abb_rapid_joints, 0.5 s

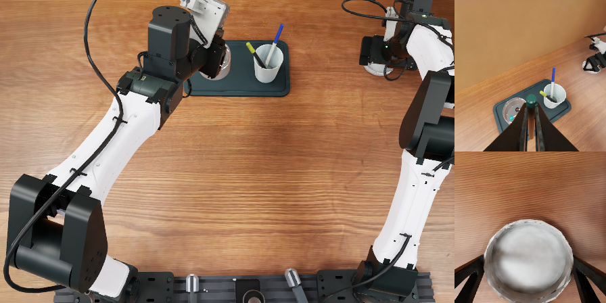R joints -12 143 115 -42 -1 -4, 546 -362 16, 33 -5 -94, -15 -99 0, 84. L joints -20 96 70 -2 10 6, 466 50 244, 76 -46 -46, -52 -85 -1, 10. Camera 8 36 881, 32 0 -95, -1 -100 0
T_ROB_R: MoveAbsJ [-12.5,142.5,115.1,-42.0,-1.5,-3.5], vmax, fine, tool0;
T_ROB_R: g_MoveTo 84.3;
T_ROB_L: MoveAbsJ [-19.6,96.0,70.1,-2.3,10.1,6.3], vmax, fine, tool0;
T_ROB_L: g_MoveTo 9.9;

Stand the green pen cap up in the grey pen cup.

T_ROB_R: g_MoveTo 43.4;
T_ROB_L: MoveAbsJ [-27.0,107.9,83.6,-5.2,2.2,1.6], vmax, fine, tool0;
T_ROB_L: g_MoveTo 0.0;
